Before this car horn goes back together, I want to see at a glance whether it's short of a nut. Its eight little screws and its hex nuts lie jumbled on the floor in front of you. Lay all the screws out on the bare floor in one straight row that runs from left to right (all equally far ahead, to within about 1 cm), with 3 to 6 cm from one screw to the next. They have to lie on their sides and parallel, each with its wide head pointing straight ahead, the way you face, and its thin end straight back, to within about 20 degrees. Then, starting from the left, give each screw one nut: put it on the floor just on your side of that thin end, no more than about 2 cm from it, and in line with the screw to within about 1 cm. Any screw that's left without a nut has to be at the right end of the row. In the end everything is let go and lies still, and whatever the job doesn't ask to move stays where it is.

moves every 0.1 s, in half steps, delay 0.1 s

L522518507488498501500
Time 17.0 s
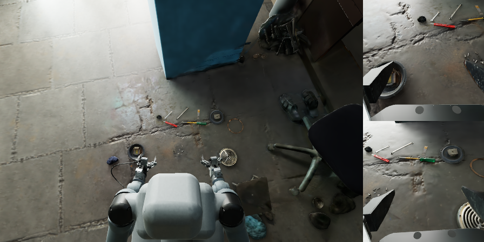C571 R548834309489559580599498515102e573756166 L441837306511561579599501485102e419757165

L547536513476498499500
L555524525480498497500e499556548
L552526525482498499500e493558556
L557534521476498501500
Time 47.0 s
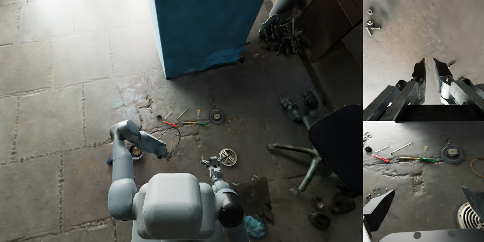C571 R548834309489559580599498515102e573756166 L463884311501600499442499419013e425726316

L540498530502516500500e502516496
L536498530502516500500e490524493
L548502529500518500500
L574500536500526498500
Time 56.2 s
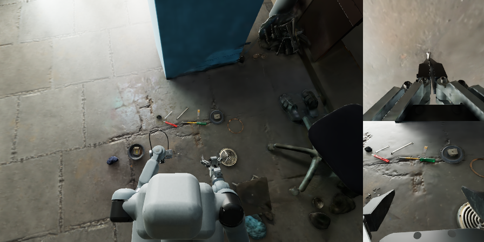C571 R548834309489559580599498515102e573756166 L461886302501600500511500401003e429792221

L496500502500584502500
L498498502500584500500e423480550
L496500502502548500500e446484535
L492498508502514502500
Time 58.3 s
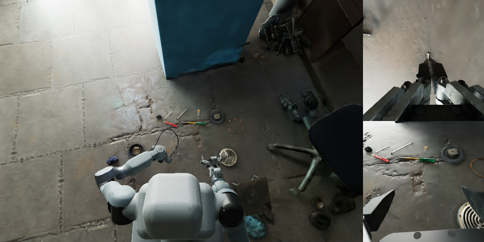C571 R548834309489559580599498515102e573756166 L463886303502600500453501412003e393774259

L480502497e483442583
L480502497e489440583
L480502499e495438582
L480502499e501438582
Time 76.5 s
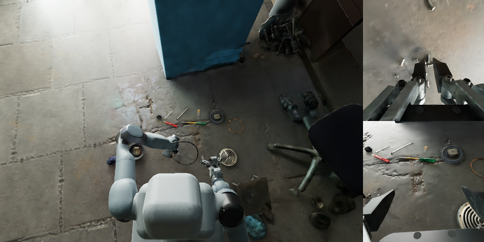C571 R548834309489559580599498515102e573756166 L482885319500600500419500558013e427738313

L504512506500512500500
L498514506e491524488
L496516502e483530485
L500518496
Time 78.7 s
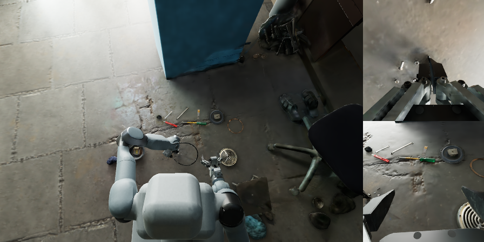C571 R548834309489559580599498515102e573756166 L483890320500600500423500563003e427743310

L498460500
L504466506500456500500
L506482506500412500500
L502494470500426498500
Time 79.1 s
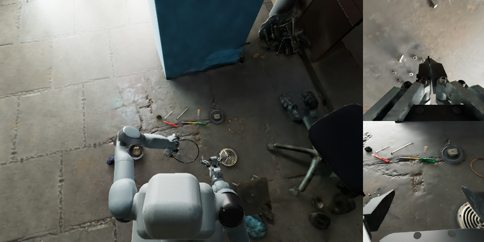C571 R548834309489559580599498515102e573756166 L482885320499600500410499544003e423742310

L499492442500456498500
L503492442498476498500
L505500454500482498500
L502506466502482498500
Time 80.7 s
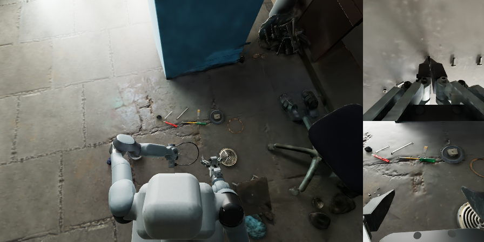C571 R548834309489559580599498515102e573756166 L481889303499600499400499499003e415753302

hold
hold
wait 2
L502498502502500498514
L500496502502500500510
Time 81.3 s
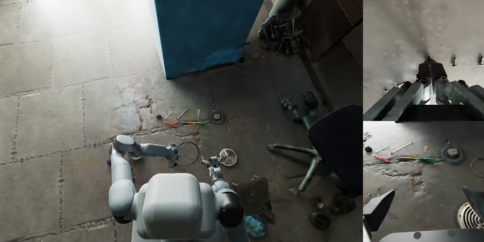C571 R548834309489559580599498515102e573756166 L481889303500600500400500499004e414753301

L500480500500500500507
L502466500
L511468525500516498500
L519480547500530498500
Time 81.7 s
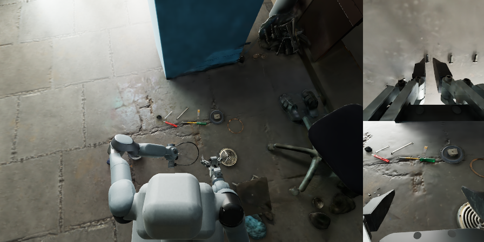C571 R548834309489559580599498515102e573756166 L481886303500600499400500502013e413751302

L520490565504536500500
L516494565504536502500
L515496561502536502500
L516498565502534500500
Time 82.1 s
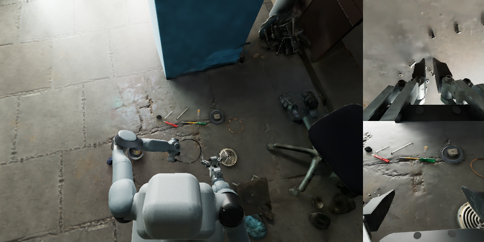C571 R548834309489559580599498515102e573756166 L485884313500600499404501527013e419747307

L513502561502532500500
L509502554502526502500
L506502542502522502500
L504502528502512500500e508504500
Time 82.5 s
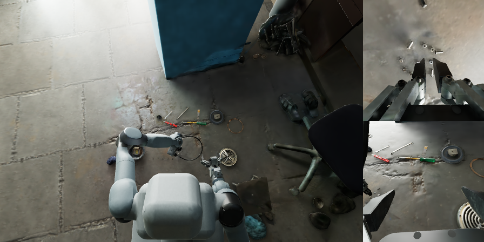C571 R548834309489559580599498515102e573756166 L489884323500600499412501547013e426744310

L501502522502508500500e504506498
L505504518500510500500
L507502518500512500500
L505502518500510500500
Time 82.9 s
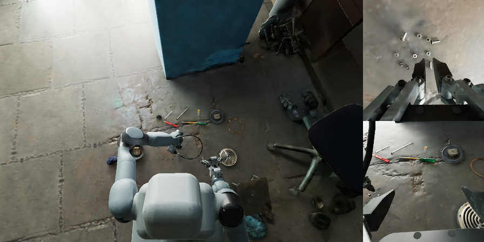C571 R548834309489559580599498515102e573756166 L489885327500600499416501554013e428744310

L503502520502508500500
L503502520502508500500
L505500518500510500500
L501500514500506502500
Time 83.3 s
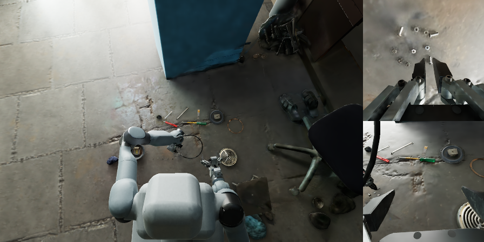C571 R548834309489559580599498515102e573756166 L490885330501600499420501559013e430744310

L501498510
L500500504
hold
hold
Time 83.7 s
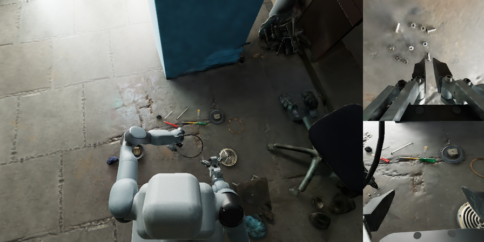C571 R548834309489559580599498515102e573756166 L491885331500600499421500561013e432744311

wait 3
L500502502500484500500
L502506504500468500500
L502512504502478498500
L500516500500494498500
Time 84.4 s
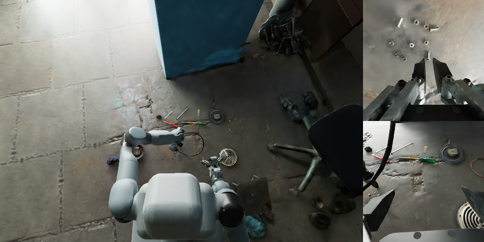C571 R548834309489559580599498515102e573756166 L491886332500600500414500551013e432746310

L498516498
L498516500
L500512498
L498508498
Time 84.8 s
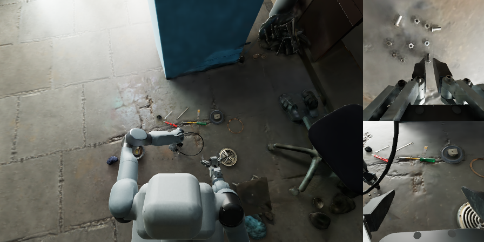C571 R548834309489559580599498515102e573756166 L491889332500600499413501549013e432748309

hold
hold
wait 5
L500500500500500500495
L500502500500500500495
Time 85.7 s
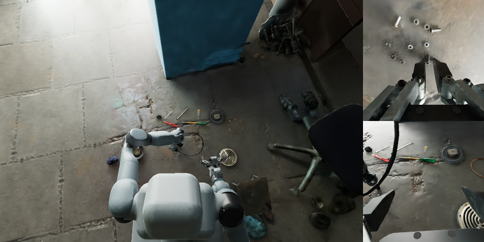C571 R548834309489559580599498515102e573756166 L491889332500600499413501549012e432748309

L502502500500500500495
L502500500500500500495
L500500498500500500495
hold
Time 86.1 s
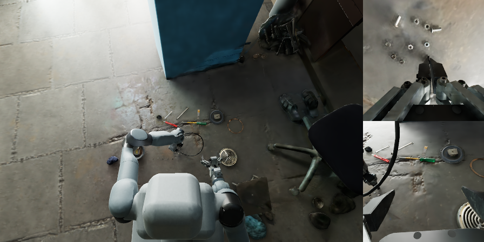C571 R548834309489559580599498515102e573756166 L491889332500600499413501550003e433748309

hold
hold
L498500502502500500507
L498480502
L500460500
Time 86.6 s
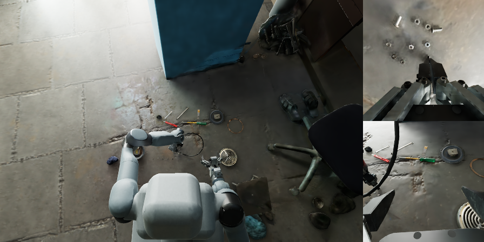C571 R548834309489559580599498515102e573756166 L491889331500600500413500550003e432748309

L505462478500484500500
L507478450500470500500
L508492423498466498500
L509496419498466496500
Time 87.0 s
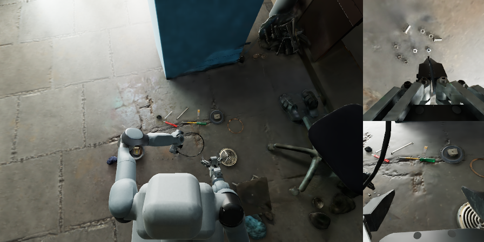C571 R548834309489559580599498515102e573756166 L490884326499600501407499536003e427747308

L508502423498466498500
L508504429498470498500
L509504451498482498500
L506504464500484498500
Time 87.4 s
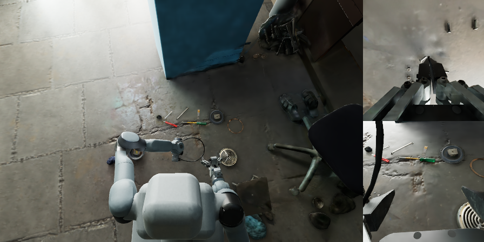C571 R548834309489559580599498515102e573756166 L490884312500600500401500515003e421752304

L504504470500482500500e485526479
L502506464498484500500e485528477
L506506472500486498500
L503504480500490498500
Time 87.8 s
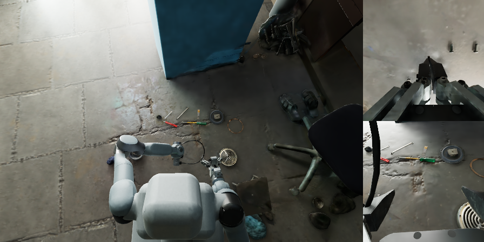C571 R548834309489559580599498515102e573756166 L491886306500600500400500503003e419756301

L501500488
L502504498
L504510500
L502516500
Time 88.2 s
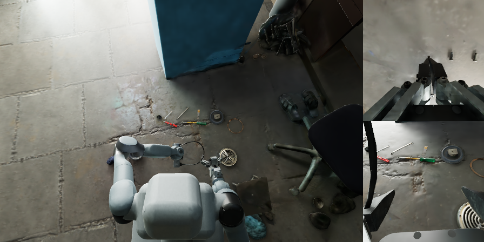C571 R548834309489559580599498515102e573756166 L490887304500600500400500500003e418757300

L502516500
L500512502
L502506502e499512490
Le498510492
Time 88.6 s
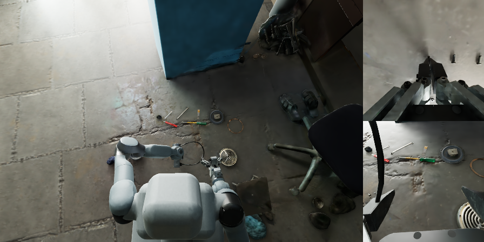C571 R548834309489559580599498515102e573756166 L491889304500600500400500500003e419758299

hold
hold
hold
L500498502500498500514
L500496502500498500510
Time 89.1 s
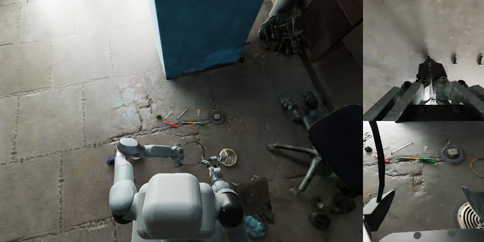C571 R548834309489559580599498515102e573756166 L491889304500600500400500500004e419759298

L500482500500500500507
L502466498
L494468530500512500500
L485480557500522500500
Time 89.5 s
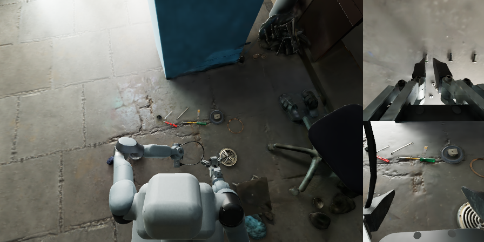C571 R548834309489559580599498515102e573756166 L490886304500600499400500502013e417757299

L474488570504522500500
L481494545502514500500
L484500533500512500500
L488504533500514500500
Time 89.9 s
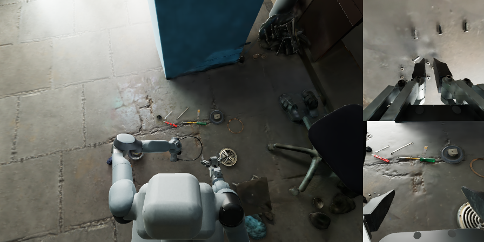C571 R548834309489559580599498515102e573756166 L487884314500600499401501515013e416752302

L486506535502512502500
L492504529502510502500
L493502522500508500500
L495502520500508500500
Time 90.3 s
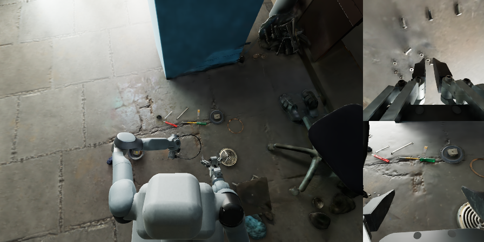C571 R548834309489559580599498515102e573756166 L485884319500600499403500522013e417751304

L493502518502506500500
L497502514502506500500e498504496
L495502514500506500500e498506496
L495504512
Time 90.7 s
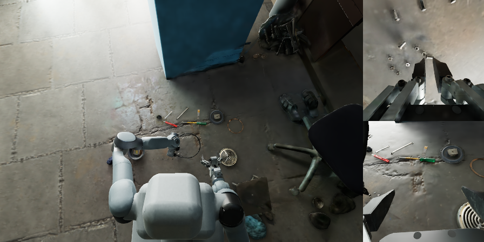C571 R548834309489559580599498515102e573756166 L484885322500600500404500527013e418750304

L496502508500540500500
L500500502500578500500
L500498502500590502500
L496498502500590502500e555438545
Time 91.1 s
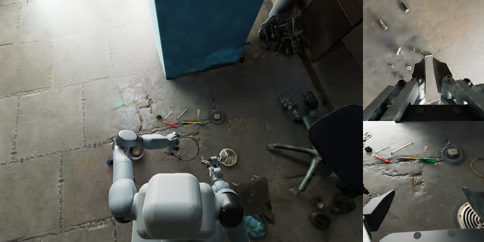C571 R548834309489559580599498515102e573756166 L484885324501600500420501560013e421746307

L494500500500588502500e567432544
L488498507502590502500
L488500505502590502500
L490500503502590502500
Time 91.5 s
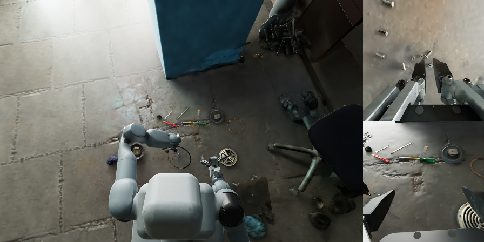C571 R548834309489559580599498515102e573756166 L484885324501600500474501596013e432735314

L494498500500590502500
L492498500500590504500
L492498504502552502500e520488503
L494500502500512502500e498500500
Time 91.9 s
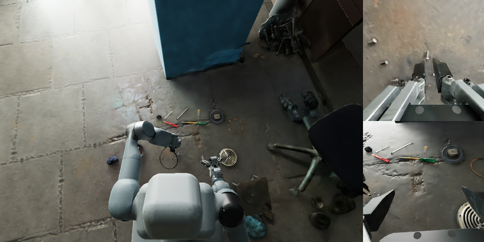C571 R548834309489559580599498515102e573756166 L484885324500600500534500594013e443728317

hold
L504500498
hold
hold
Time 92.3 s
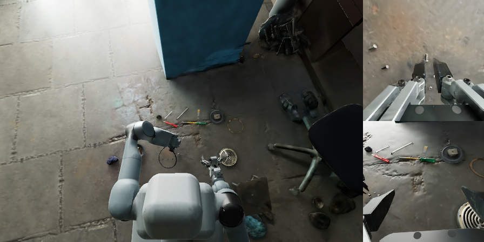C571 R548834309489559580599498515102e573756166 L483885324500600500536500593013e442729317

hold
L504504496500484500500
L506508494500468500500
L502512496500478498500e461534490
L500514500500494498500e465532490
L500516500
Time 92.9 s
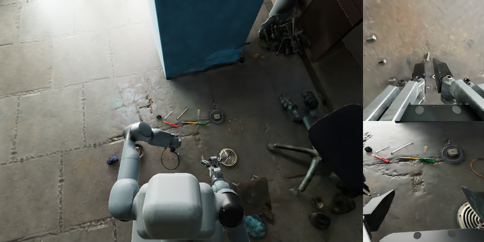C571 R548834309489559580599498515102e573756166 L484887323500600500524500597013e439732316

L504514500
L500510502
L500506500e486516493
Le484514495
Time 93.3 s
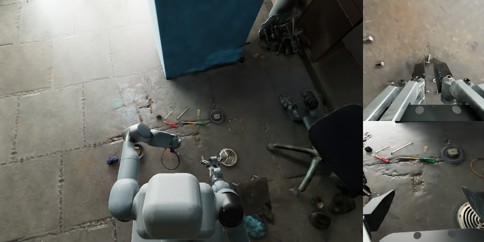C571 R548834309489559580599498515102e573756166 L484889323500600500523500597013e437736315

hold
hold
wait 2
L498502500500500500495
L498502500500500500495
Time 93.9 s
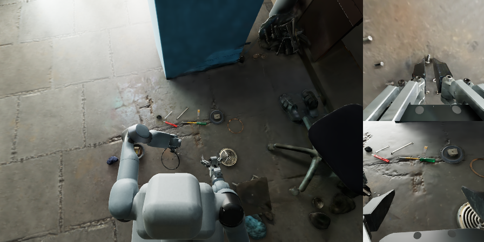C571 R548834309489559580599498515102e573756166 L484889323500600500523500597012e436737314

L498502500500500500495
L500500500500500500495e492508496
L500500500500500500495e492508496
hold
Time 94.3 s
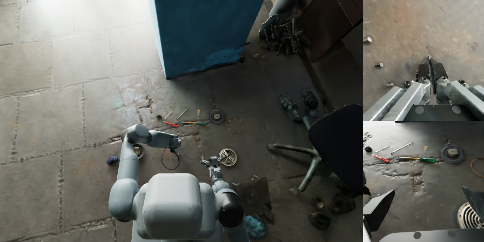C571 R548834309489559580599498515102e573756166 L484890324500600500523500597003e435738314

hold
hold
L502480500
L500460500500500500507
L502466506500460500500
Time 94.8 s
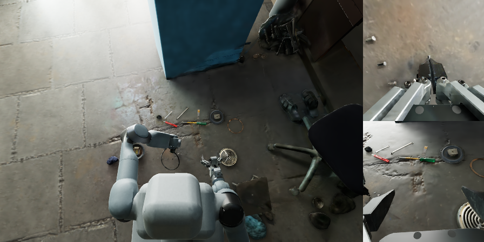C571 R548834309489559580599498515102e573756166 L484888323500600499523501597003e433738313

L502484506502422500500
L504500496500408498500
L508500492498408498500e458544470
L508498498500408498500e475532477
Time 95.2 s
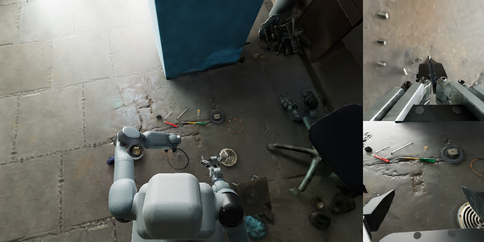C571 R548834309489559580599498515102e573756166 L483885323499600500470500595003e423743309

L502498508502410500500
L498500500500408500500
L502500500500408498500e483526479
L525496479500432498500e502514492
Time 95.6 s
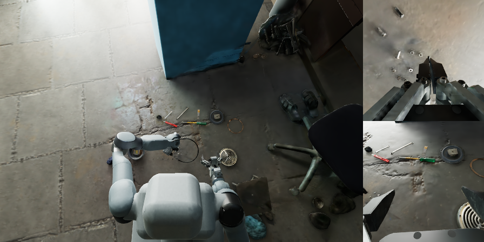C571 R548834309489559580599498515102e573756166 L484885323500600499416500555003e417751304

L536492462502460502500
L544492455500478498500
L545498453498478498500
L542500458500470500500
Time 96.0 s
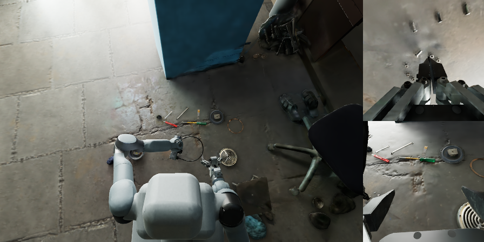C571 R548834309489559580599498515102e573756166 L489884316499600500404499527003e419755302

L542502458500476498500
L534504462500482498500
L526506472500482500500
L528506472500484498500
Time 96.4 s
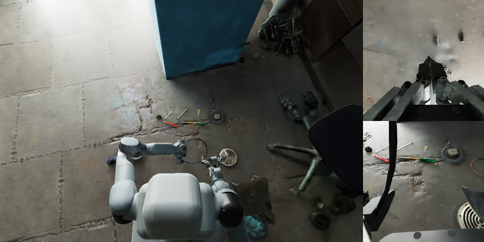C571 R548834309489559580599498515102e573756166 L496885309499600500400499510003e421760299

L523506479500486498500
L515506483500488500500
L515504487500492500500
L506508496e501518484
